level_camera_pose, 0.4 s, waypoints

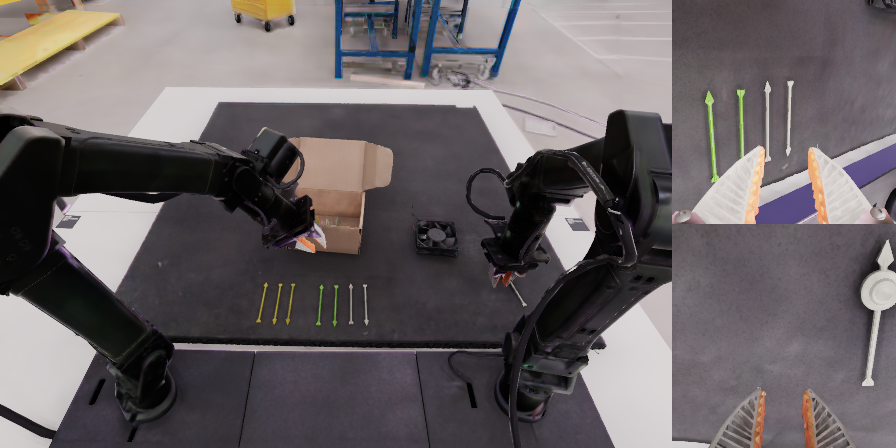R 326 570 436, -1 100 -4, 99 1 10, 20. L -35 492 458, 58 81 13, 82 -58 -2, 21. Camera 629, 0 69 72, 100 0 0
R581642359499600496599501510020 L491623364558581513582442498021

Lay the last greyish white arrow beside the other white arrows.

R590641362500600499599500514020 L492619361569571514572431499022
